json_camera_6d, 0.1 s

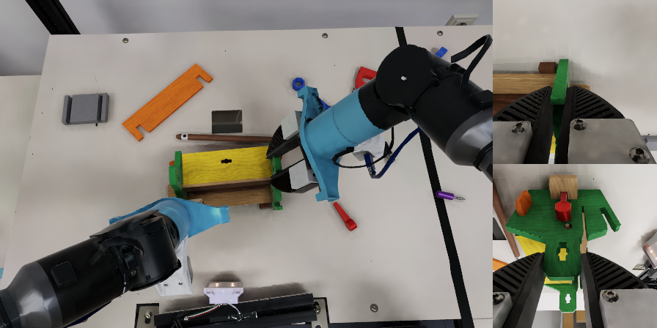R 47 3 539, -51 34 79, 10 93 -34, 32. L -108 73 575, -3 -3 100, -99 10 -2, 10. Camera 619, 0 -34 -94
{"right": {"position": [0.047, 0.003, 0.539], "rotation": [0.854, 0.091, 0.512, 0.104, 0.934, -0.341], "gripper": 0.032}, "left": {"position": [-0.108, 0.073, 0.575], "rotation": [0.100, 0.994, 0.035, -0.995, 0.101, -0.024], "gripper": 0.010}}

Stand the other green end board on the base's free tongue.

{"right": {"position": [0.048, 0.003, 0.539], "rotation": [0.854, 0.091, 0.513, 0.105, 0.934, -0.341], "gripper": 0.000}, "left": {"position": [-0.104, 0.073, 0.574], "rotation": [0.101, 0.994, 0.036, -0.995, 0.101, -0.009], "gripper": 0.000}}
